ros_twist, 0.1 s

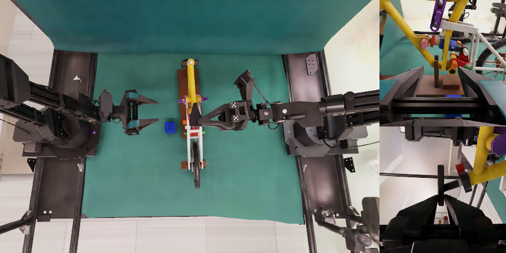R -25 -15 300, -13 99 2, 5 2 -100, 8. L 49 131 156, 6 -100 1, -100 -6 0, 52. Camera -150 25 793, 22 -2 -97, 0 -100 2

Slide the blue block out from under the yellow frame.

right_twist: {linear: {x: -0.003, y: 0.001, z: 0.007}, angular: {x: 0.00, y: 0.00, z: 0.00}}
right_gripper: {position: 0.000}
left_twist: {linear: {x: 0.000, y: 0.000, z: 0.000}, angular: {x: 0.00, y: 0.00, z: 0.00}}
left_gripper: {position: 0.053}
